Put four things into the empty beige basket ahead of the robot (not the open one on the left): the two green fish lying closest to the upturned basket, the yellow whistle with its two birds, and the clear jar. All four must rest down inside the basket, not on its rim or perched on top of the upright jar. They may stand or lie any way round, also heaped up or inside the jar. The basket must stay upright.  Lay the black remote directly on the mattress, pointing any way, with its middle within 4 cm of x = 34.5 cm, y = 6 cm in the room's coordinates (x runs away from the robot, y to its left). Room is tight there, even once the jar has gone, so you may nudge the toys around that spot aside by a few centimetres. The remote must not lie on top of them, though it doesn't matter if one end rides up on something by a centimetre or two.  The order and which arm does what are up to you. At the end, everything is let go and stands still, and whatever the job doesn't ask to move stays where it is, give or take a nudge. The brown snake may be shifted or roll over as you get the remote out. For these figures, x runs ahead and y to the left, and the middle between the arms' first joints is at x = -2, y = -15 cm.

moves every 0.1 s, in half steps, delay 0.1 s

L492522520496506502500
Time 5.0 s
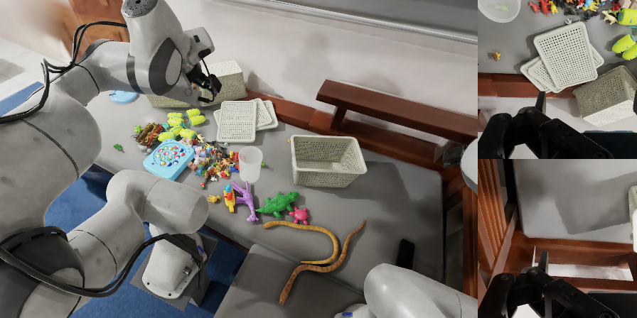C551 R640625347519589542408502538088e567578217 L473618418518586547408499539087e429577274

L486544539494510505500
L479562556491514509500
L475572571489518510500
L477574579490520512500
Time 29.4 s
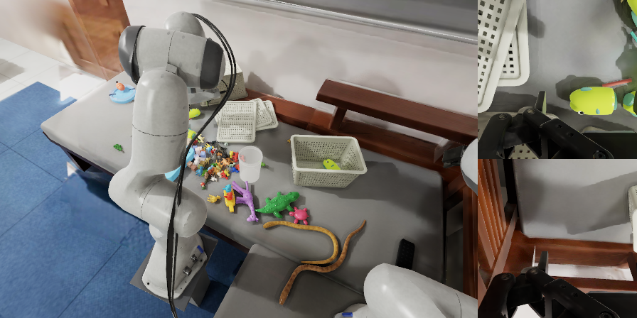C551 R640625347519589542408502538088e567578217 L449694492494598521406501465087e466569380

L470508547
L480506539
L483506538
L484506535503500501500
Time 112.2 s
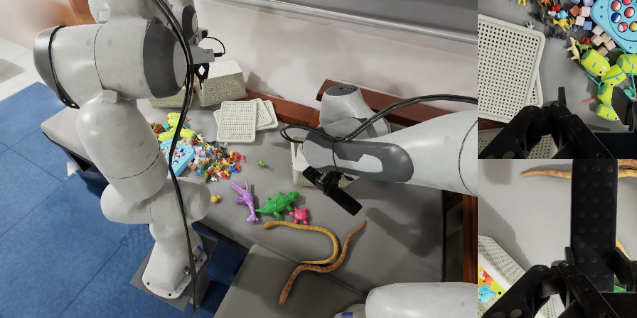C551 R572670363519597486431503428043e587552269 L456645461501600500402500479051e453552344

R401502579494450501490
R400502577492450502490
R400502577492452502490
R400504577492452502490
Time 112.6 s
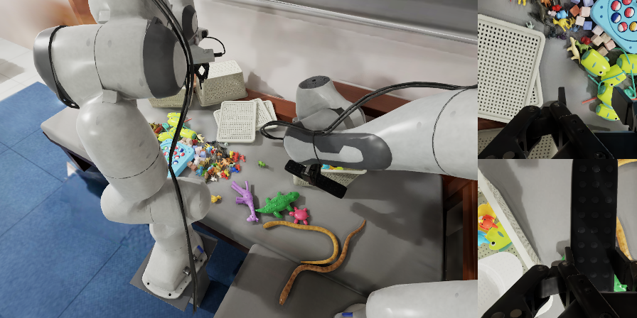C551 R560668373522597491451503413043e586552278 L456645461501600500402500479051e453552344

R399504575492452502490
R400504573491452500490
R399504571491452500490
R399504571491452500490
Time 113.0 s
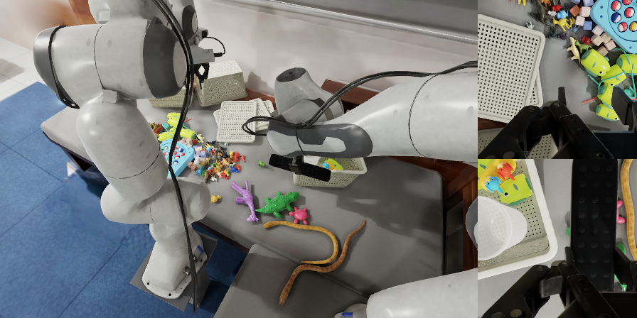C551 R549666382524597497473503404043e584554287 L456645461501600500402500479051e453552344

R397506572491452500490
R397508572491452500490
R397508572491452500490
R396512570491452500490
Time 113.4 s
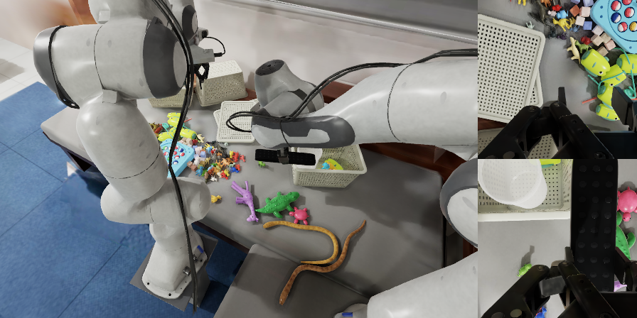C551 R538664392525597503498503400043e581556296 L456645461501600500402500479051e453552344

R395516571493452499490
R397534567493460499490
R400550564491470500490
R414578552491482500490
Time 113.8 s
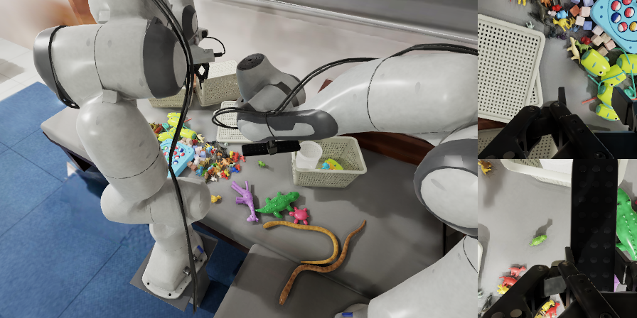C551 R527664401524597508519504402043e578560305 L456645461501600500402500479051e453552344

R428600543491490500490
R446616530491496500490
R455626523494498501490
R462626517
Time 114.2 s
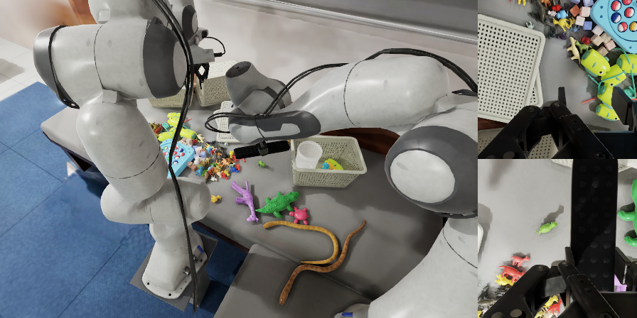C551 R522675405525597506524500403043e575566314 L456645461501600500402500479051e453552344

R466598513
R468588507
R470580506
R469572505
